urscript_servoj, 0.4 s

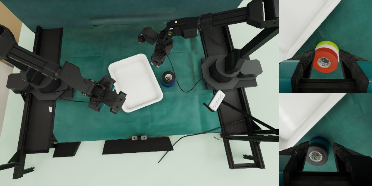R joints -12 0 26 10 59 16, 39 -123 122, -13 12 -98, 83 -53 -18, 42. L joints -26 3 22 11 62 2, -122 134 118, 11 -11 -99, -84 52 -16, 42. Camera -315 -11 807, 28 -1 -96, -6 -100 -1
servoj([-0.2031, 0.0046, 0.4473, 0.1814, 1.0348, 0.2747]) # right
rq_move(96) # right
servoj([-0.4474, 0.0449, 0.3863, 0.1839, 1.0890, 0.0331]) # left
rq_move(95) # left

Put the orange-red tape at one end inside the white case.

servoj([0.0177, -0.1892, 0.7425, 0.0102, 0.9268, 0.9099]) # right
rq_move(95) # right
servoj([-0.3396, -0.1791, 0.7163, 0.0227, 0.9466, 0.5583]) # left
rq_move(94) # left
